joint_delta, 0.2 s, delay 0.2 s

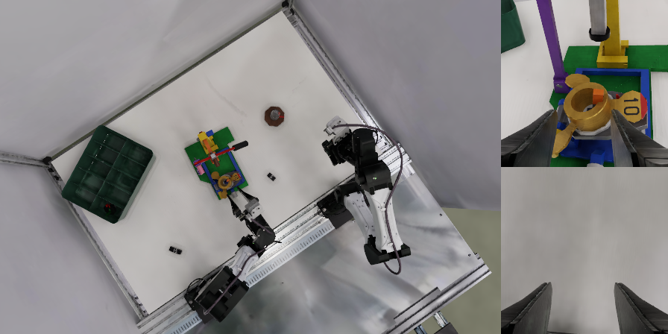R joints -19 46 58 -63 -16 -20, 189 -334 220, 66 6 -75, 10 -100 1, 49. L joints -76 102 34 66 -78 5, 241 27 147, 100 3 0, 3 -99 -12, 39. Camera 205 -15 1425, 6 -4 -100, -56 -83 0

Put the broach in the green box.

R500500500500500500501 L499504500488520488501
